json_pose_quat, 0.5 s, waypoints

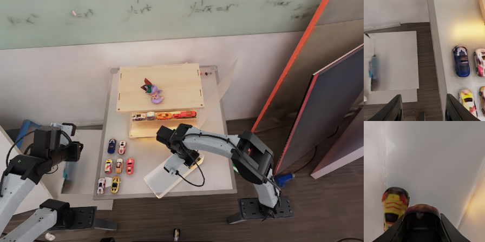R 208 -85 45, 1 -10 -99, 70 71 -7, 28. L 242 344 163, 58 -6 -81, -10 -99 0, 40. Camera -93 -42 956, 47 -3 -88, -5 -100 1
{"right": {"position": [0.208, -0.085, 0.045], "rotation": [0.024, 0.376, 0.925, -0.047], "gripper": 0.028}, "left": {"position": [0.242, 0.344, 0.163], "rotation": [0.016, 0.951, -0.048, 0.304], "gripper": 0.040}}

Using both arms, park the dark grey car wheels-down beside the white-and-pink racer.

{"right": {"position": [0.183, -0.069, 0.138], "rotation": [-0.060, 0.530, 0.846, -0.023], "gripper": 0.018}, "left": {"gripper": 0.041}}
